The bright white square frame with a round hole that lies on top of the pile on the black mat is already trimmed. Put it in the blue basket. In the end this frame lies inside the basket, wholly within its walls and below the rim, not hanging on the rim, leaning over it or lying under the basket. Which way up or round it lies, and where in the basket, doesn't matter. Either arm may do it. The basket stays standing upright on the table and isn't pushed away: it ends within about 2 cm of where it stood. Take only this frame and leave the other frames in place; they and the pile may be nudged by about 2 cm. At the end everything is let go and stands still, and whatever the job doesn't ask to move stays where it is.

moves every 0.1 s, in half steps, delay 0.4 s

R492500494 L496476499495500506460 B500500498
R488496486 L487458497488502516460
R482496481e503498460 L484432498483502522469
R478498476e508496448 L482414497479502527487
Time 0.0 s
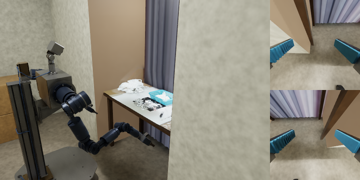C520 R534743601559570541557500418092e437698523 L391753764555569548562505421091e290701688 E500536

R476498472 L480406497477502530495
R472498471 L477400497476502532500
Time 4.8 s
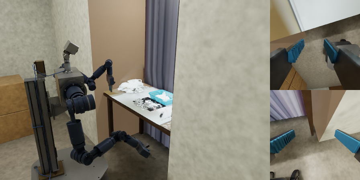C520 R535743563566570528539500408092e431697497 L438690762501600500535500406044e389659748 E500536

B520497479
B520497479
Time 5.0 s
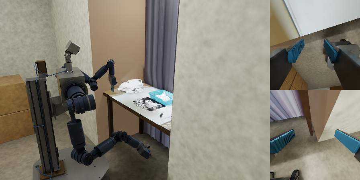C520 R536743561566570526537500407092e431697496 L444690762501600500533500406044e395659748 E500536

B520497479
B520498479
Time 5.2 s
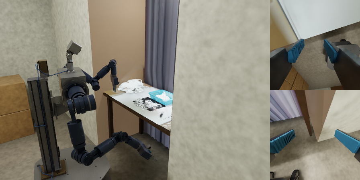C520 R538743559567570525535500406092e432697496 L449690761501600500531500405044e400659748 E500536

B520498479
B520498479
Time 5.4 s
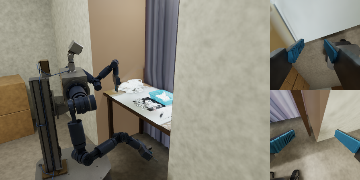C520 R539743557567570524534500406092e432697495 L453690760501600500530500405044e404659749 E500536

B520497478
B520497478
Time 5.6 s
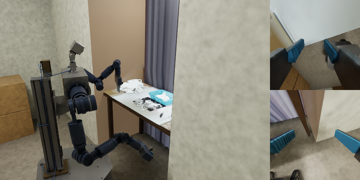C520 R541743554568570523532500405092e432697495 L460690759501600500527500404044e410659749 E500536

B520497479
B520497479
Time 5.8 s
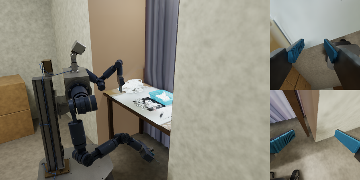C520 R542743551568570521530500405092e432697495 L465690758501600500526500403044e415659749 E500536

B520498479
B520498479
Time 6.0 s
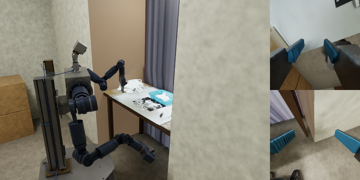C520 R543743548569570520528500404092e432697494 L470690757501600500524500403044e420659748 E500536

B520498479
B520497479
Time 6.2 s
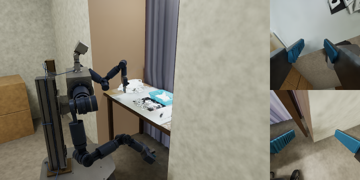C520 R544743546569570519526500403092e433697494 L476690756501600500522500402044e425659748 E500536

B520497479
B520497479
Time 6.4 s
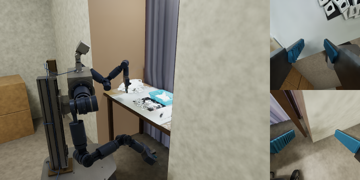C520 R546743543569570517524500403092e433697493 L481690754501600500520500402044e431659748 E500536

B520498479
B520498479
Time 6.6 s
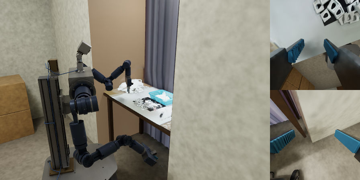C520 R547743540570570516522500402092e433697493 L486690753501600500518500402044e436659747 E500536

B520498479
B520497479
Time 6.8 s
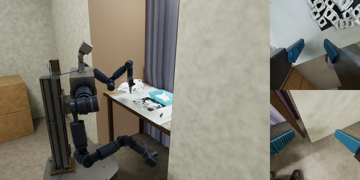C520 R548743538570570515520500402092e433697492 L491690751501600500516500401044e441659747 E500536

B520497479
B520497479
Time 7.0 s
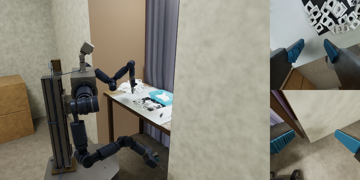C520 R549743535570570513518500402092e433697492 L497690750501600500514500401044e446659746 E500536

B521498478
B521498479
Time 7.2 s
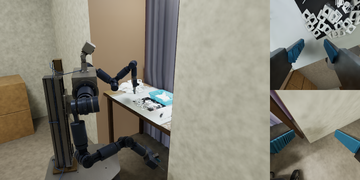C520 R550743533570570512517500401092e433697491 L500690748501600500513500401044e450659746 E500536

B521498479
B520498478
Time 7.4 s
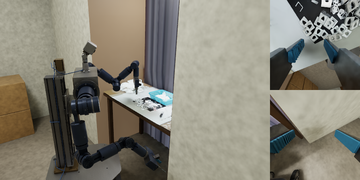C520 R550743530571570511515500401092e434697491 L506690746501600500511500401044e455659745 E500536

B520497479
B520497479
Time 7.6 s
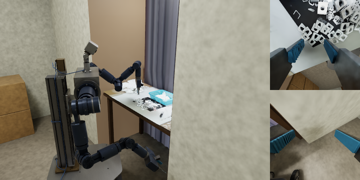C520 R552743527571570509513500401092e434697490 L512690744501600500508500400044e461659743 E500536

B520497479
B515498484
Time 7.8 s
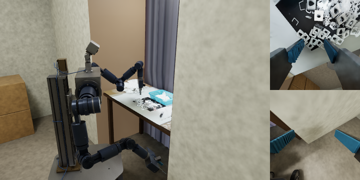C520 R553743524571570508511500401092e434697490 L517690742501600500506500400044e466659742 E500536

B510499490
B506499494
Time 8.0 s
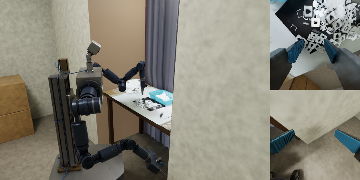C520 R553743521571570506509500400092e434697489 L522690740501600500504500400044e471659741 E500536

hold
hold
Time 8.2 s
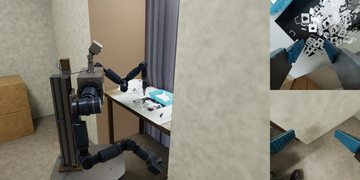C520 R554743518571570505507500400092e434697489 L527690738501600500503500400044e476659740 E500536

hold
hold
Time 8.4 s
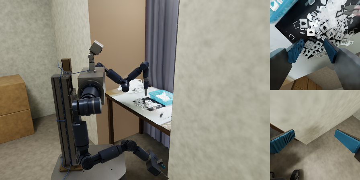C520 R554743517571570504506500400092e434697488 L530690736501600500501500400044e479659739 E500536

hold
L501520510
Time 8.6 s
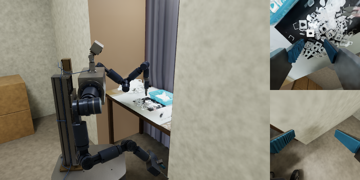C520 R554743516571570504505500400092e434697488 L531690736501600500501500400044e480659739 E500536

L502542518
L500554518
L500558516e471520529
L499552510e475516530
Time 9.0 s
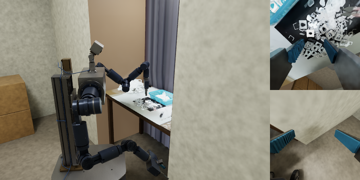C520 R554743516571570504505500400092e434697488 L531690736501600500501500400044e480659739 E500536

L497548506
L500540502
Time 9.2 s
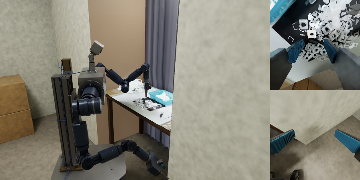C520 R554743516571570504505500400092e434697488 L531696738501600500501500400044e477662741 E500536

L500532500
L500524500
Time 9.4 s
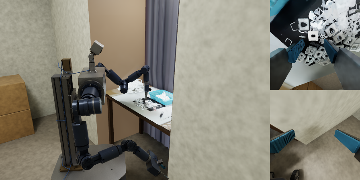C520 R554743516571570504505500400092e434697488 L531701739501600500501500400044e475663743 E500536

L498518500e490502515
L500510500e492498515
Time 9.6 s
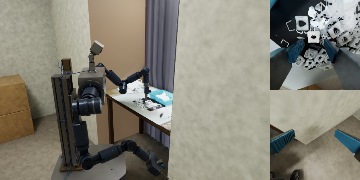C520 R554743516571570504505500400092e434697488 L531706740501600499501499400044e473665744 E500536

hold
hold
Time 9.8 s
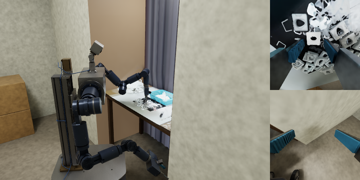C520 R554743516571570504505500400092e434697488 L531710740501600499502499400044e472667745 E500536

hold
hold
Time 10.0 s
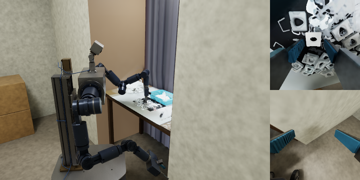C520 R554743516571570504505500400092e434697488 L531711740501600500501500400044e471667746 E500536

L500500500500500500460
L500500500500500500460
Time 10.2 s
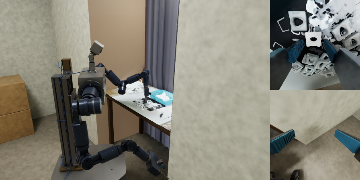C520 R554743516571570504505500400092e434697488 L531712740501600500501500400044e471667746 E500536

L500500500500500500472
L500500500500500500472
L500500500500500500472
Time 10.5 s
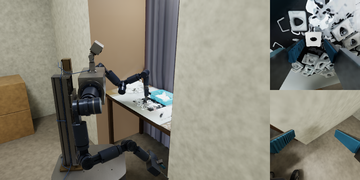C520 R554743516571570504505500400092e434697488 L531712740501600500501500400044e471667746 E500536

L500476500
L500454500
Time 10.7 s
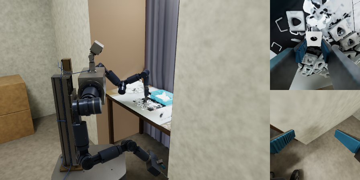C520 R554743516571570504505500400092e434697488 L531712740501600499501499400029e471667746 E500536

L506436501
L512424499
L516432498
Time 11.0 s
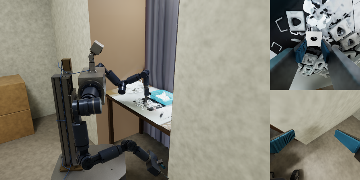C520 R554743516571570504505500400092e434697488 L531711740500600500501500400029e471666746 E500536

L518444500e520446518
L512470499e508464521
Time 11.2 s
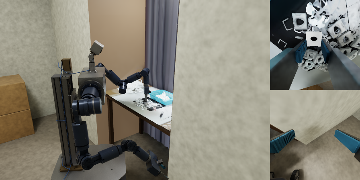C520 R554743516571570504505500400092e434697488 L531706740500600500501500400029e473664746 E500536

L504492502
hold
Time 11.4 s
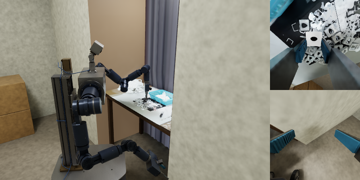C520 R554743516571570504505500400092e434697488 L532698740500600500501500400029e476659747 E500536

hold
hold
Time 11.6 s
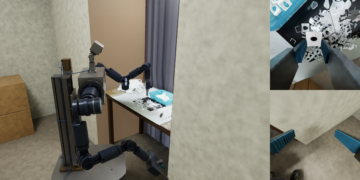C520 R554743516571570504505500400092e434697488 L534693740501600500501500400029e478655748 E500536

L524498499503500494490
L550496499503500488490
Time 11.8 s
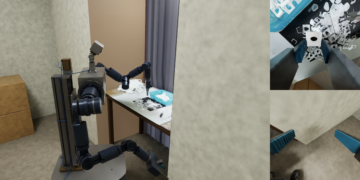C520 R554743516571570504505500400092e434697488 L534692740501600500501500400029e478653748 E500536

L574494500502500484490
L589494499502500480490
L605492497504498476490
L615492498504498476490
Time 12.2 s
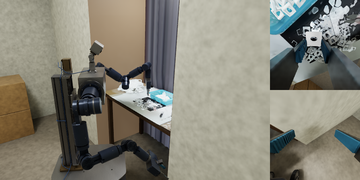C520 R554743516571570504505500400092e434697488 L538692740503600501501501400029e479653748 E500536

L617490498505500474490
L617490498505500474490
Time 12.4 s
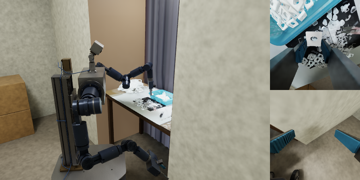C520 R554743516571570504505500400092e434697488 L544692740508600501502501400029e480651747 E500536

L601510499504500478490
L589528499504500478490
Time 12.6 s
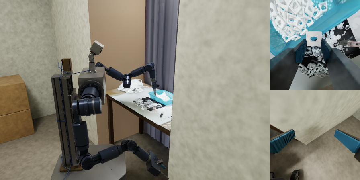C520 R554743516571570504505500400092e434697488 L558691740518598503503503400029e483647745 E500536

L561546498501502486490
L532558497501500494490
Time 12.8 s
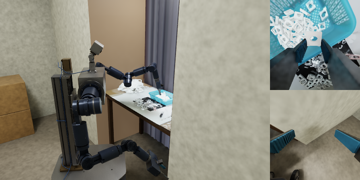C520 R554743516571570504505500400092e434697488 L567691739525597504503504400029e485644742 E500536

L514554499
L504550498
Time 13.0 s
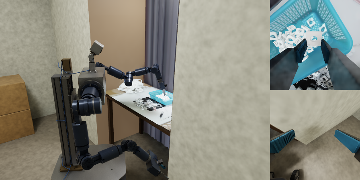C520 R554743516571570504505500400092e434697488 L582692739536593506504505400029e488641738 E500536

L502538500
L500528500
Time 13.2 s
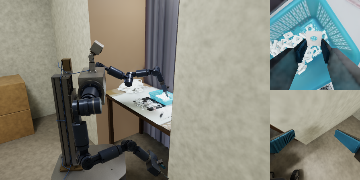C520 R554743516571570504505500400092e434697488 L587697739540592507503506400029e489642736 E500536

L500514500
hold
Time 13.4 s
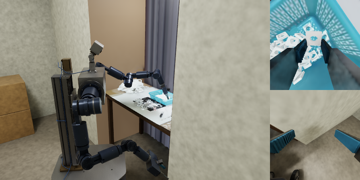C520 R554743516571570504505500400092e434697488 L588702739540591507504506400029e489643735 E500536

hold
hold
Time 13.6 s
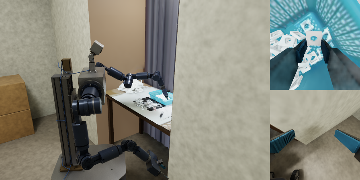C520 R554743516571570504505500400092e434697488 L588706739540591507504506400029e488645735 E500536

L500500500500502500514
L500500500500502500514
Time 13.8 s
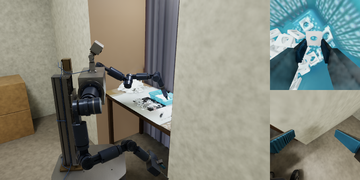C520 R554743516571570504505500400092e434697488 L588708739540591507504506400029e488646735 E500536

L500500500500500500509
hold
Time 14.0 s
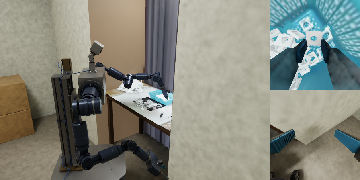C520 R554743516571570504505500400092e434697488 L588708739540591507504506400029e488646735 E500536

hold
hold
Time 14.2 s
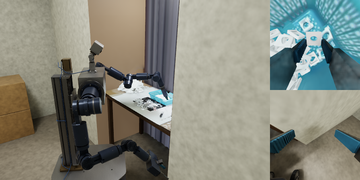C520 R554743516571570504505500400092e434697488 L588708739540591507503506400033e488646735 E500536

L500480500
L498462500
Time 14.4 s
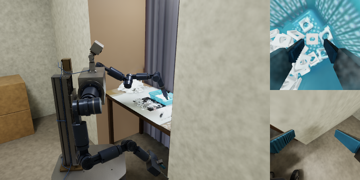C520 R554743516571570504505500400092e434697488 L588708739540591507503506400043e488646735 E500536

L492444499
L486434499
L482436498
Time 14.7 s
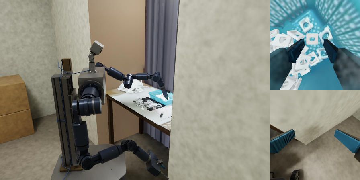C520 R554743516571570504505500400092e434697488 L588708739540591507503506400043e488646735 E500536

L480442498
L480454498
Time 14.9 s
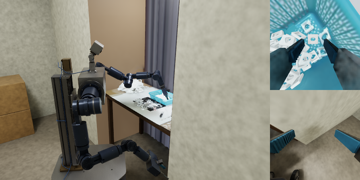C520 R554743516571570504505500400092e434697488 L588703739540591507503506400043e488644736 E500536

L482462498
L492482499
